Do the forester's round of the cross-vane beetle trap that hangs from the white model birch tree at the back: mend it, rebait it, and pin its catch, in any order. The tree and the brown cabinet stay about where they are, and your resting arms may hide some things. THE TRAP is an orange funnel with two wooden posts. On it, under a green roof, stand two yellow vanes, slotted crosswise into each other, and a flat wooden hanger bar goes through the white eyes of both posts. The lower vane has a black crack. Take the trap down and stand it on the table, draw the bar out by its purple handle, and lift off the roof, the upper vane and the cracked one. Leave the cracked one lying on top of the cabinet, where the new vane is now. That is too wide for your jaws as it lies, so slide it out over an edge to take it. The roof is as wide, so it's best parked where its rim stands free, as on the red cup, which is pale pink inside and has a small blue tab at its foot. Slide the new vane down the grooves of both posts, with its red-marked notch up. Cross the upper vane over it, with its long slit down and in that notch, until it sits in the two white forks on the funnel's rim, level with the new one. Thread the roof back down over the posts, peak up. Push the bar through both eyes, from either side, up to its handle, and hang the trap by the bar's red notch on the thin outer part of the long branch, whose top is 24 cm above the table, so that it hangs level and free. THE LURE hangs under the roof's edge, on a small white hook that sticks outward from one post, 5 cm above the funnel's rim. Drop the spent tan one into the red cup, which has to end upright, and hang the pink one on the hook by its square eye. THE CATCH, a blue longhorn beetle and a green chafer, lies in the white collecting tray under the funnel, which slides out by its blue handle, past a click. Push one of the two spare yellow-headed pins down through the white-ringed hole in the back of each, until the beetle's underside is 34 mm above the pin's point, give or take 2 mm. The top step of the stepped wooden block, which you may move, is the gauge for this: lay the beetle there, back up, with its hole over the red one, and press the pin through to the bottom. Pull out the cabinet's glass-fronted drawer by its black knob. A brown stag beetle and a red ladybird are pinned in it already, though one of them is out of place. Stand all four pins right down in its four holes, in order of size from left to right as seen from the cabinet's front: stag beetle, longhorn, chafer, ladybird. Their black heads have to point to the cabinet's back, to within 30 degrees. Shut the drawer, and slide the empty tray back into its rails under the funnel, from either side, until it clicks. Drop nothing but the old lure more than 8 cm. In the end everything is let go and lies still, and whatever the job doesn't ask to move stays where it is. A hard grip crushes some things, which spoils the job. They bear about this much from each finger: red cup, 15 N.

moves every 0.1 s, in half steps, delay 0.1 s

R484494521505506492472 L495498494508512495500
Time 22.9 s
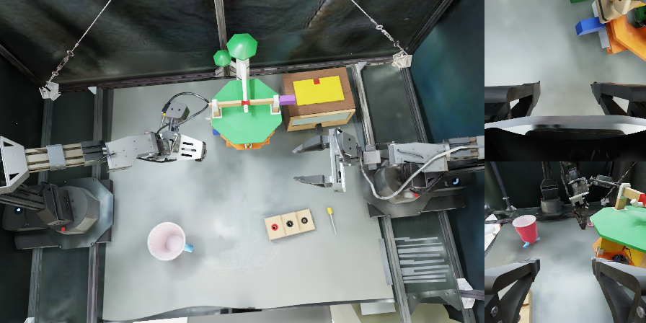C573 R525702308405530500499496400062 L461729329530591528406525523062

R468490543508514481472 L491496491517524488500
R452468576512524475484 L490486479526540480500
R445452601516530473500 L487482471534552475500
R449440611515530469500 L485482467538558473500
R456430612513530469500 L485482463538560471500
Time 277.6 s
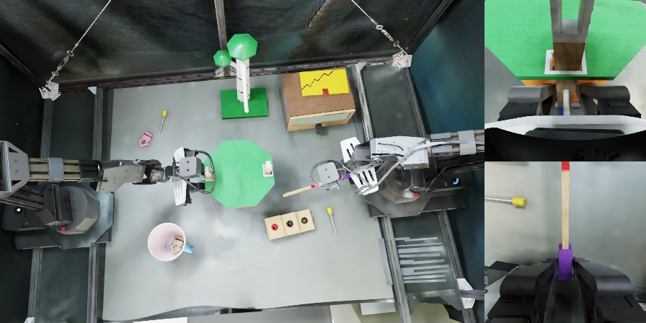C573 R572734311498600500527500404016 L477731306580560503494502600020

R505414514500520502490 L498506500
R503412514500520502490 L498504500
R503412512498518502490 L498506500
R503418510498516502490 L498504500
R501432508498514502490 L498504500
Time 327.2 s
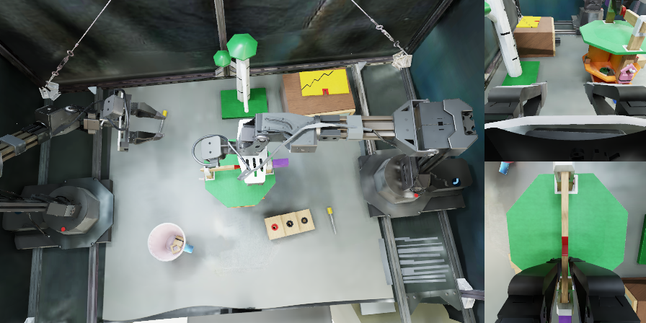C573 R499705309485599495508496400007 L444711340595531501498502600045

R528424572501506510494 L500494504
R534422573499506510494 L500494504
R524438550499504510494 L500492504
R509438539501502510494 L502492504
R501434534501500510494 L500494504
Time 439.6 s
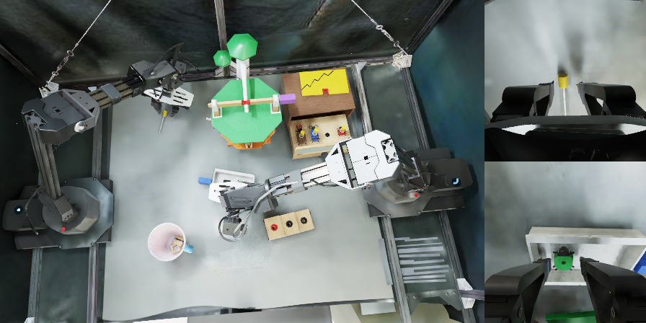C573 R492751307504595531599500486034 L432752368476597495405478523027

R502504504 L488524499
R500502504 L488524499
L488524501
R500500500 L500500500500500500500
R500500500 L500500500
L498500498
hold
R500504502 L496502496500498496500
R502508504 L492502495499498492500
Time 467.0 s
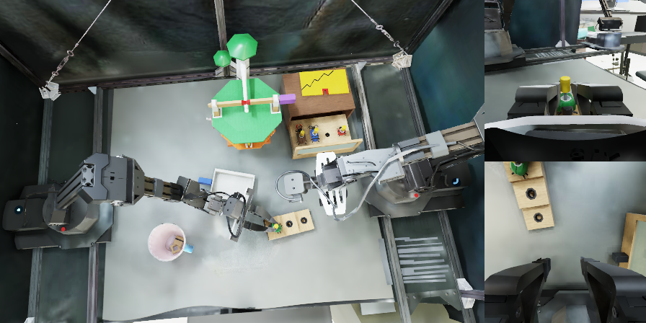C573 R549723295497600499509500400035 L519736274593504465536500593011

L492544503501498510490
L500500500500500500490
hold
L498506498
L498506500
R487500491500516500492 L498506500500500502528
R475498484500532500492 L498506500500500502528
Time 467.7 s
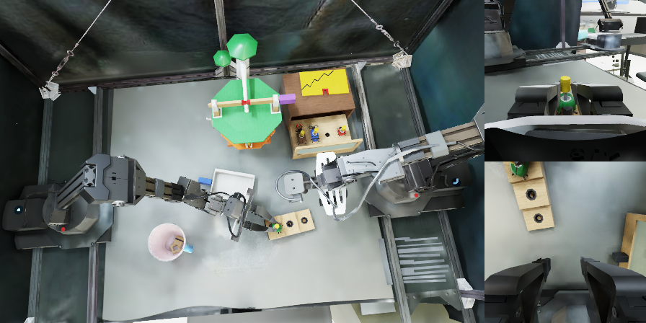C573 R548723295498600500507500400034 L519736274593503465535499594013

R460498473500550500495 L498504500500500502521
R451498464500560500500 L498504500500500500505
R445498463500566500500
R445498463500568500500
R443496463500570500500 L479500508
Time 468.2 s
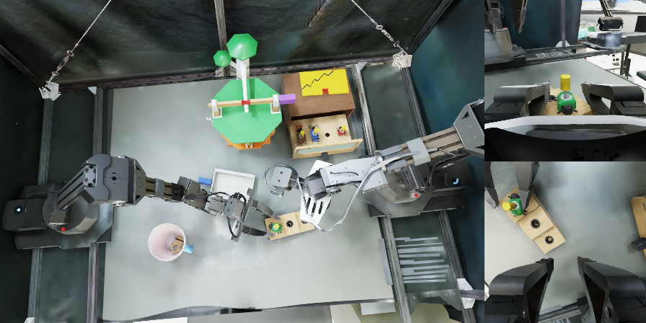C573 R539724288498600500462500407028 L519736274593504465535499594037

R443498463502570500500 L457500516
R445498463502570500500 L435498534501498506500
R444498461502570502500 L426486547501498510500
R447498462502566502500 L413488560503498516500
R449498464500562502500 L401494565504498522500
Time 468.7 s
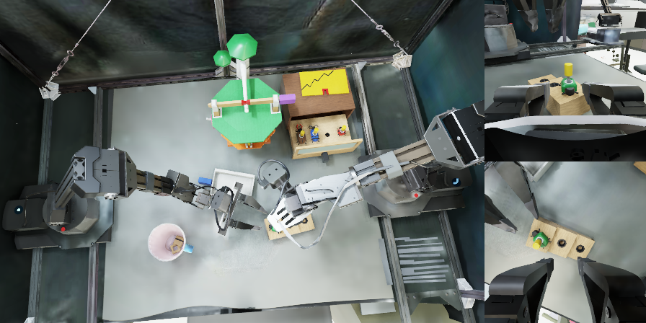C573 R525724279500600502414501449028 L507736281593509465535499594038

R457498470500552502500 L394506569504494526500
R464502477500544502500 L391510568504494526500
R477512484500528502500 L389512562504494524500
R485520489500516502500 L387512562504492524500
R492526495500508502500 L387512562504490524500
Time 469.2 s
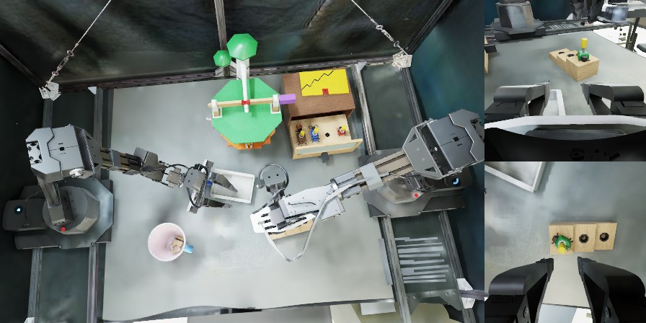C573 R519727274500600502403501477028 L488736295592525470531501595038

R496528498 L385514558504490526500
R502518500 L392518552504490524500
R506510501 L400522545504490522500
R508504503 L418526531502490520500
R508502501 L434532522500492518500
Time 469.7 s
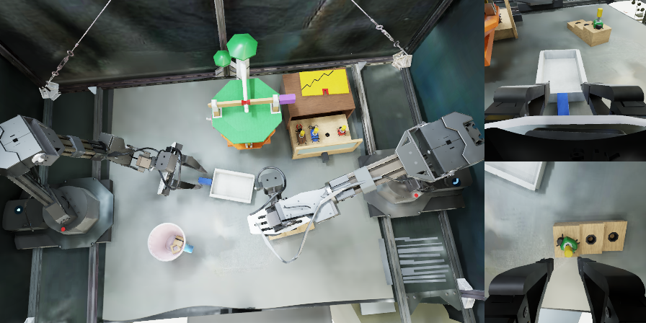C573 R517731273499600502402499479028 L465739310589541480522499597038

R508502503 L460536507499494512500
R506502501 L480540500497496508500
R508502503 L493546491497498506500
R504500502 L499546490494500505500
R506500499 L499532488494500503500
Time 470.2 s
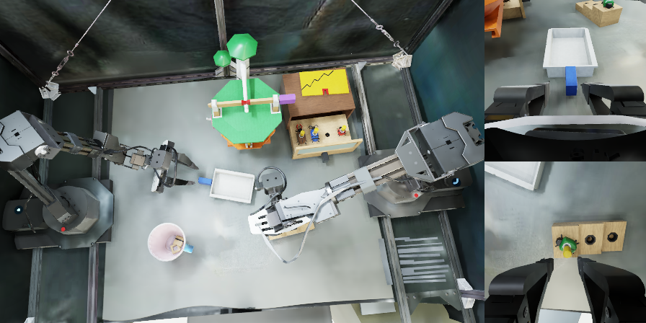C573 R517731273499600502402500480028 L461745313588545483519499598038

R504498502 L499516488
R504498502 L501508488
R504498502 L499506490
R504498502 L499508488
R504498502 L499506490
